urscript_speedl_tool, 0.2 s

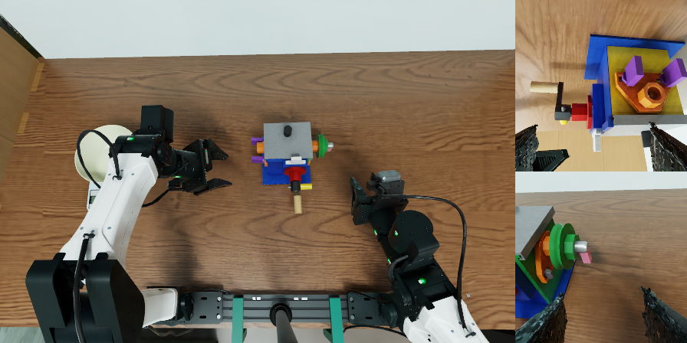R 213 643 206, -19 33 92, 98 5 18, 46. L -106 644 237, 65 75 14, -16 -5 99, 60. Camera 799, -4 94 34, 100 4 0

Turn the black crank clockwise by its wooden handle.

speedl(in_tool([-0.001, -0.015, 0.001, 0.03, -0.03, 0.00]), a=5) # right
rq_move(129) # right
speedl(in_tool([0.000, 0.000, 0.000, 0.00, 0.00, 0.00]), a=5) # left
rq_move(90) # left
